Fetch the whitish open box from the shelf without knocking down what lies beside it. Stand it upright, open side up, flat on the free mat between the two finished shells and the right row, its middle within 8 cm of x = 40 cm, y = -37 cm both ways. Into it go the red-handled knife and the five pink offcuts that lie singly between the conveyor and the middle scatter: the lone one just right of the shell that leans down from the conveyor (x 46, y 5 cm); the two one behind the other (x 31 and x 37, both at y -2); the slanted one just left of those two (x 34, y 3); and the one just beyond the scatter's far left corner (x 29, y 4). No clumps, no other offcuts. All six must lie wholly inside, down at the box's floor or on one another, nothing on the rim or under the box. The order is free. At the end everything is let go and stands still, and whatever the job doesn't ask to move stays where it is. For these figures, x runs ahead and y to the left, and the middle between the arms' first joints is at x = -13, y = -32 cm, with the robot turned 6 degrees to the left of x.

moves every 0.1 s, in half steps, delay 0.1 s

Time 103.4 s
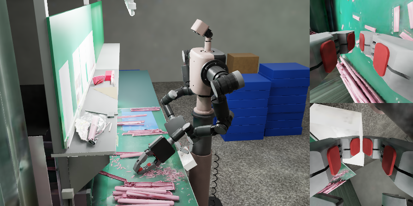C520 R558757694540565435587452505009e559682804 L471757637425556465555582515022e593682637

L499500506500488498500e460496516
L499500506500488498500e456494514
L497498508498488502500
L497498510500490502500
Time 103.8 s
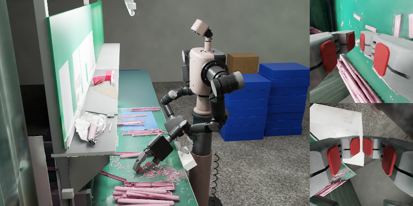C520 R558757694540565435587452505009e559682804 L471757638429556458553582520023e586681641

L491496511500494500500
L491500513500500500500
L491500513500504500500e485504487
L493500511500506500500e488506479
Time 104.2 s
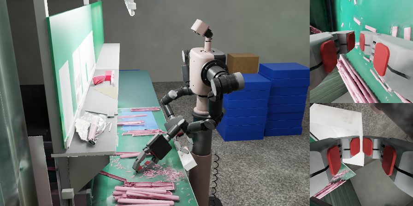C520 R558757694540565435587452505009e559682804 L470757640430556456553582522023e581679645

L489498515500510500500
L491498513498510502500
L493498513497510506500
L493500509498508504500
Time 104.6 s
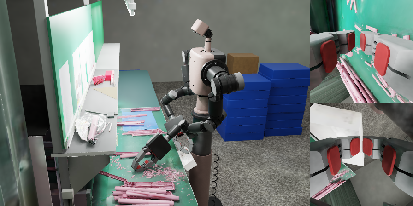C520 R558757694540565435587452505009e559682804 L468756643427555460553583518023e580680641

L496502504500506502500
L495500506500508502500
L495500506498512502500
L495500506498514502500
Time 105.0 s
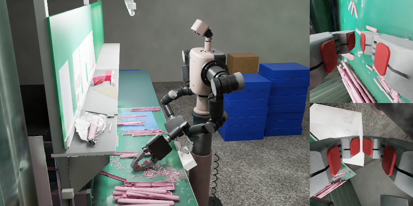C520 R558757694540565435587452505009e559682804 L466757645423553464552584514023e581682638

L496500504500512502500
L498502504500512502500
L496500504500514502500
L496500504498514502500
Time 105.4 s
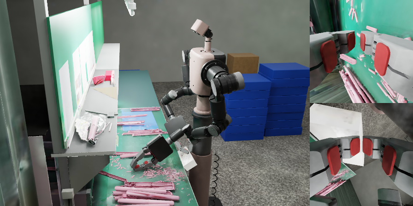C520 R558757694540565435587452505009e559682804 L465756646419552472552585508023e584684631

L497500506498512502500
L497500506500512502500
L495500506500512502500
L496500502498512502500
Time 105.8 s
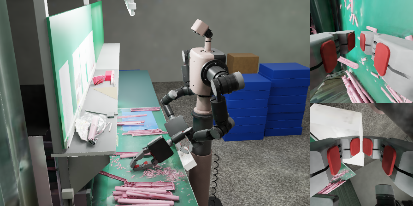C520 R558757694540565435587452505009e559682804 L464756647416550480551586503023e587684624

L498500504500514502500e518500476
L497500506500514500500e520500476
L498502502498512500500
L496500504500512500500
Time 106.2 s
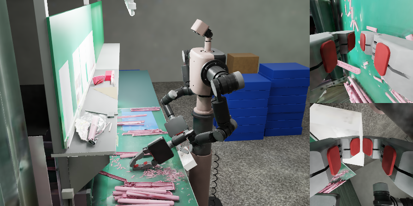C520 R558757694540565435587452505009e559682804 L463756649414549489550587497023e589685618

L497502506500512498500
L497500506500512498500
L497500506500512498500
L495500506498512498500
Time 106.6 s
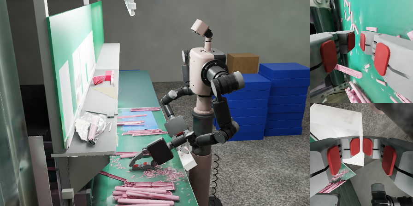C520 R558757694540565435587452505009e559682804 L463757650414550496550586494023e590684613

L495500506498514498500
L497500506500514498500
L498500504500512498500e504496480
L497500506498512498500e504496482
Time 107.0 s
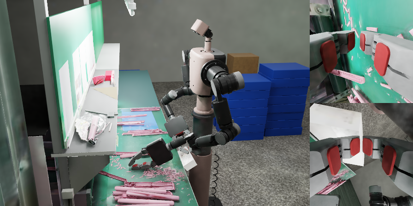C520 R558757694540565435587452505009e559682804 L462757651415552504551585489023e589683606

L497500506498512496500
L497500506500512496500
L497500506500512498500
L497500506498512498500
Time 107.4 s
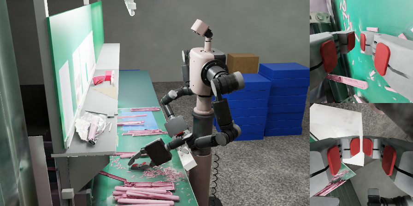C520 R558757694540565435587452505009e559682804 L461757653417554512552584484023e589682601

L497500506498512498500
L499500508500514500500
L499500506500514500500
L498500502498512500500
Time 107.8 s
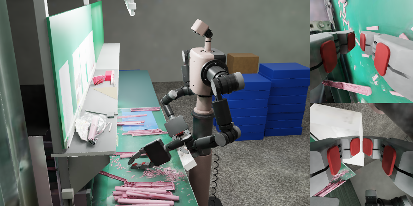C520 R558757694540565435587452505009e559682804 L461757655419555521551583478023e586679595

L500500504498512500500
L499500506500512500500
L499500506500512500500
L500500504498512500500
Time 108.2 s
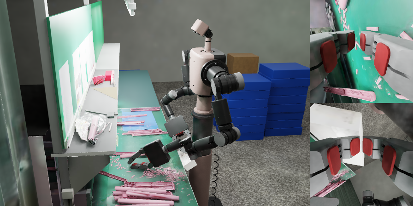C520 R558757694540565435587452505009e559682804 L461757656421555528549583474023e584678591

L500500504500512500500
L500500504500508500500
L500500500498504500500
L502500504500506500500
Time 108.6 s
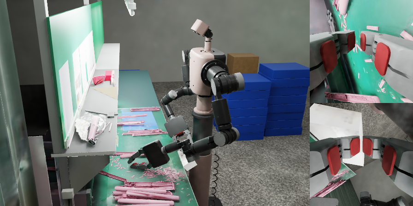C520 R558757694540565435587452505009e559682804 L461757658424555534547583469023e584676589

L501500506e511506509
L500500500500502500500
L502500504500504500500
hold
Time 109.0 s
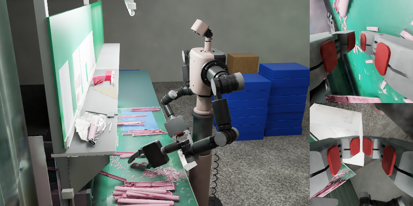C520 R558757694540565435587452505009e559682804 L461757658425555537545583468023e584676589

L500500502500502500500
L502500504500504500500
L502500504500504500500
L502500502500504500500
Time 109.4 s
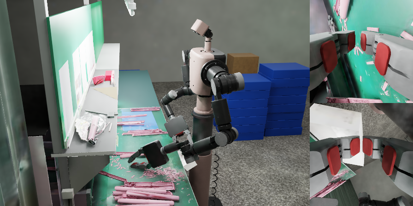C520 R558757694540565435587452505009e559682804 L462756659426555538544583466023e585677590

L502502502
L500502502500504500500
L502500504
hold
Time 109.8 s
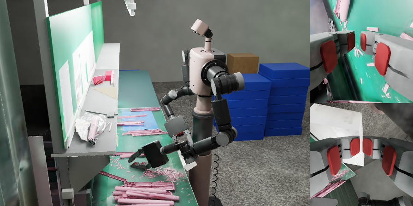C520 R558757694540565435587452505009e559682804 L462757660427555541544583465023e587678592

Le507504511
Le507504511
hold
hold
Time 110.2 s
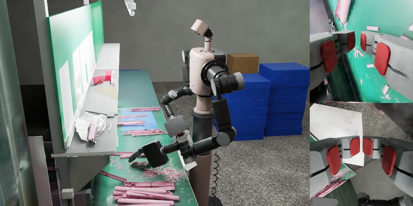C520 R558757694540565435587452505009e559682804 L462757661428555542544583465023e588679595

hold
L502502504500506502500
L503504508500510502500
L501502506502508500500e502504518
L503500510502510500500
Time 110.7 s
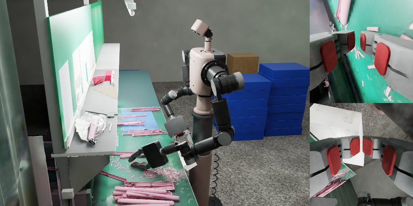C520 R558757694540565435587452505009e559682804 L462757661429554545541583463022e590680599

L505500511502508500500
L505500509502508502500
L504500504502506502500
L502500502500504500500
